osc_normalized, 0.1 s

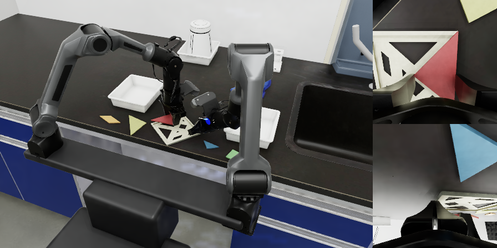R 319 -63 23, 37 67 -65, -88 48 0, 0. L 314 39 32, -1 1 -100, 62 78 0, 59. Camera -515 -365 730, 72 30 -62, 39 -92 0

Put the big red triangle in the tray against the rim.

[0.001, 0.000, 0.005, 0.000, 0.000, 0.000, 1.00, 0.001, -0.009, -0.014, 0.000, 0.000, 0.000, -0.28]
